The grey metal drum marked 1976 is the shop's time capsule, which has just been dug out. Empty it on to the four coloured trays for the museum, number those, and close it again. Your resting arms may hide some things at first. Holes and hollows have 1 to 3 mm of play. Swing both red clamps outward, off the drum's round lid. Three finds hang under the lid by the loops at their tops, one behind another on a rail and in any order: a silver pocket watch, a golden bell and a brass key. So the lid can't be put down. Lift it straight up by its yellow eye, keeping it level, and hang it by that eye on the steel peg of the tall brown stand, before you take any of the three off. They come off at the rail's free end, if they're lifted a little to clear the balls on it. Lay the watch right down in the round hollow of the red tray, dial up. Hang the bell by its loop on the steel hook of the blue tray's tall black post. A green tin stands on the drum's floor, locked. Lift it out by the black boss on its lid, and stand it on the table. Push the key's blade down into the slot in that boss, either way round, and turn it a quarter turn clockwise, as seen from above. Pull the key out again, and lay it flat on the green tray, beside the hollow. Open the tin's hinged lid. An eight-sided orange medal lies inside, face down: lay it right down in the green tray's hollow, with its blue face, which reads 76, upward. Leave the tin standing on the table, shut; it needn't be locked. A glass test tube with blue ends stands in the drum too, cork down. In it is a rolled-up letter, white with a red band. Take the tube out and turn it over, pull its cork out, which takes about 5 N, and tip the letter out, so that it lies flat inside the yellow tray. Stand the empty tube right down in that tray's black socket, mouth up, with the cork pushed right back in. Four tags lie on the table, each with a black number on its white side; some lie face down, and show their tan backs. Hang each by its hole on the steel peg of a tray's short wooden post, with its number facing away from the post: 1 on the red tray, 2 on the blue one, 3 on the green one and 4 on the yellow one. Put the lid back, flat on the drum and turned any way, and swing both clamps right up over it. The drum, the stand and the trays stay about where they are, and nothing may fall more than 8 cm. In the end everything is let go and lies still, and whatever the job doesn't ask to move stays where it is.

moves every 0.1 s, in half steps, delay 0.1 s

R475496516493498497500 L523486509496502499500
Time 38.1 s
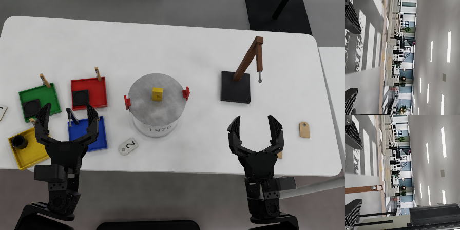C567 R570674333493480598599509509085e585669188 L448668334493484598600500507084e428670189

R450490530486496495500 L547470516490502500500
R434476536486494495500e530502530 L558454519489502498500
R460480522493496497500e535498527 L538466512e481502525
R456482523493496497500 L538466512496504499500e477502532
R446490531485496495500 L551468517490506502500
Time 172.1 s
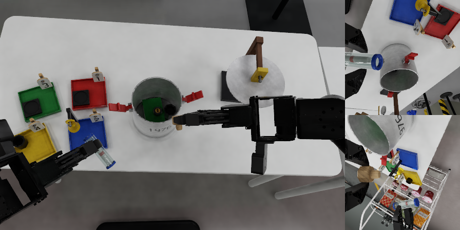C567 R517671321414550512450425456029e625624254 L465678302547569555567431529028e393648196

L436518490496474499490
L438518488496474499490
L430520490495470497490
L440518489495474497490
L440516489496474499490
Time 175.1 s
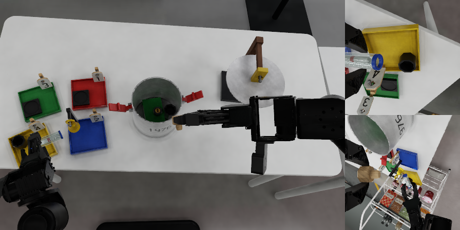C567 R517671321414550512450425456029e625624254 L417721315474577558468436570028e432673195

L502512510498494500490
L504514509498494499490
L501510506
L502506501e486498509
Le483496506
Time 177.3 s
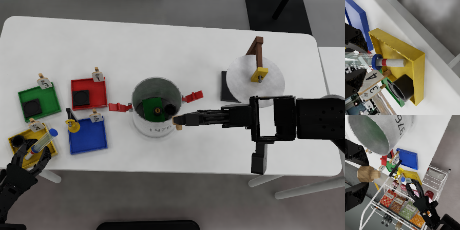C567 R517671321414550512450425456029e625624254 L415726316516549586426449543028e424665181

L486500493518498471490
L489502496510498483490e517514512
L491506498e518510506
L506492507
L513488511
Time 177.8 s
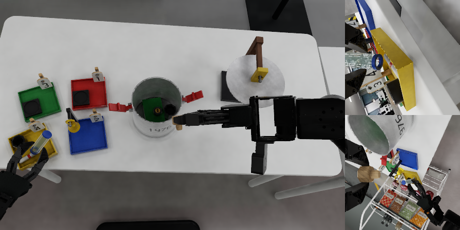C567 R517671321414550512450425456029e625624254 L414726315521538590418456537028e426667182

L520486514
L522488513
L522484515
L522480515e519506502
L524472517e518506500
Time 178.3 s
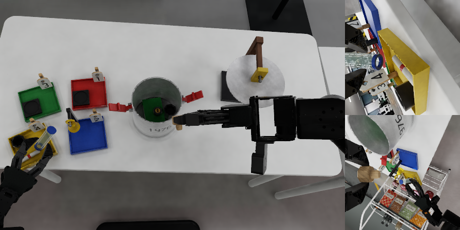C567 R517671321414550512450425456029e625624254 L418723318521538590418456537028e428668182

L523466517
L523462517
L526464514
L518478508
L511492502
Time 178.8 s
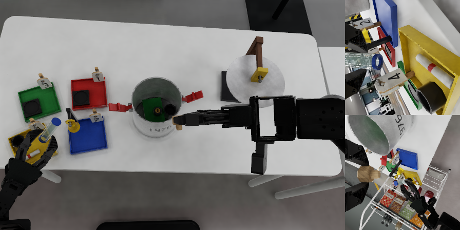C567 R517671321414550512450425456029e625624254 L423715322520537591418456537028e430668182

L503502497
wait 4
L510480498505510511490
L518458498510518524490
L520448499513522530490
L520448497513522528490
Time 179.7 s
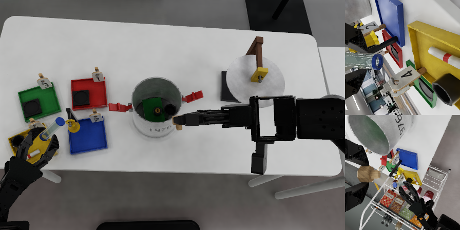C567 R517671321414550512450425456029e625624254 L426710322524536590427446542028e427667181

L518448496511522528490e453476491
L518448498511522530490e453476492
L520448497513522530490
L520448497513522528490
L518448498511522528490
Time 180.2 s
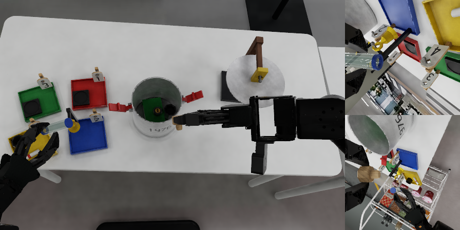C567 R517671321414550512450425456029e625624254 L432697321534535588454425547028e417662179

L520450497511522530490
L528460496513522530490
L536472496513522528490
L544480494513522528490
L552484492513522528490
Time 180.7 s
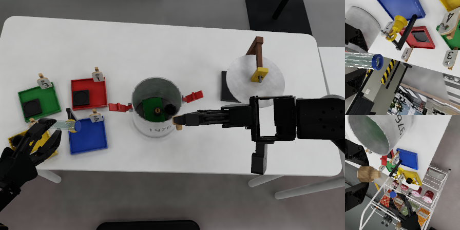C567 R517671321414550512450425456029e625624255 L439688319541536584486412545028e410657180

L555488491513522528490
L556488493513522528490
R470500503501490498490 L550488494509520522490
R441498503505482497490 L542486496508516519490
R430494506507482496490 L536490496508514519490
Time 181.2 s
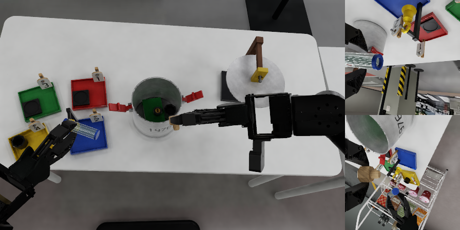C567 R513671321414551509451426453029e622625258 L452686317547539579515408536028e405655183

R432496510505482497490 L538490495508516519490
R430496510505480497490 L538490495508516519490
R430496510505480497490 L536490496508516519490
R430496508507482496490 L538490495508516519490
R430498508507482496490 L538490497509516521490
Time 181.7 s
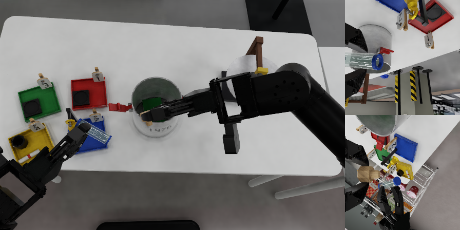C567 R495670323416554497458431441029e606626273 L461684316550542575536410527028e402655186

R432498508505480497490 L538490495508516519490
R432496508505480495490 L538490495508516519490
R432496510507482494490 L536490496508514519490
R438496508505484497490 L534490496508514517490
R462500505503490497490 L522492499505510511490
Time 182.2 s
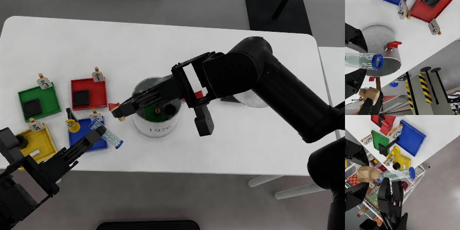C567 R477670324419557485467436430029e588622284 L470683315552547571554417515028e400655191

R471500507503492497490 L518494500504508509490
R470500505501490498490 L518494498504508509490
R468498503501492498490 L518494498504508507490
R477502505501494498490 L513496501504506507490
R482500502502494500490 L510498500504504507490
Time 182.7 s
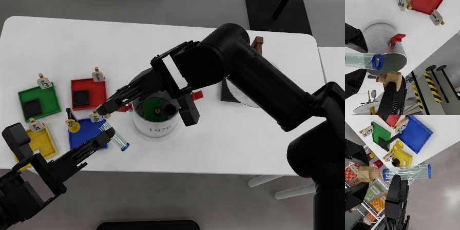C567 R468670325422559480472438426029e576618288 L474682314553549569561421508028e398655195

R484500504 L510496500503504505490
R484500504502496500490 L508496500
R486500503 L506496501501502504490
R486498503501496498490 L506498501501504506490
R486498503 L506496501503504505490
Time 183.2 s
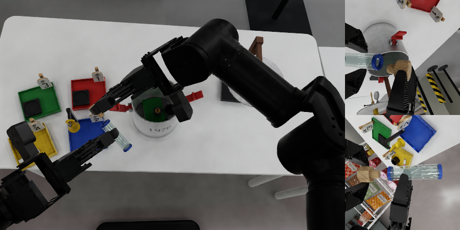C567 R464670325423560478475440424029e571616290 L477681314553550568565424505028e398655197

R492498502
hold
hold
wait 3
R505504497
R509508494
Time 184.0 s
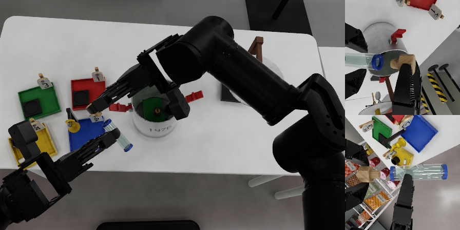C567 R463670326424561477475440424029e569615290 L477681314553550568566425504028e398655198

R506508492
R504508491
R506508490
R506506492
R504506491
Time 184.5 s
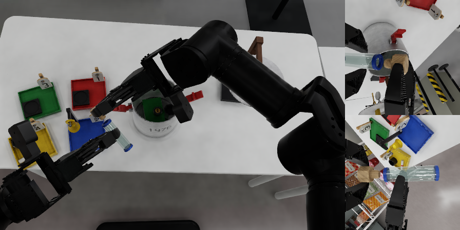C567 R465671324424561477475440424029e571617289 L477681314553550568566425504028e398655198

R506508490
R504508493
R504506493
R506506490
R506506490
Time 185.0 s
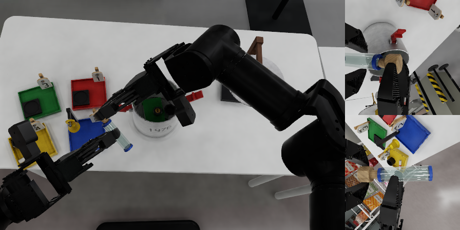C567 R467673323424561477475440424029e574618289 L477681314553550568566425504028e398655198

R506508490
R508510490
R508510492
R508510492
R510510491
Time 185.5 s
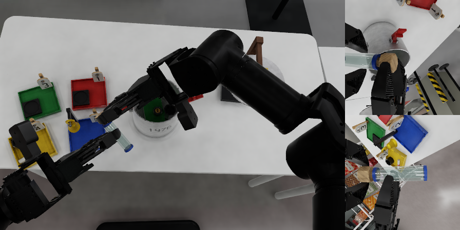C567 R468674321424561477475440424029e577620288 L477681313553550568566425503028e398655198

R510512491
R510512491
R512514489
R512514489
R514516489 L497500503
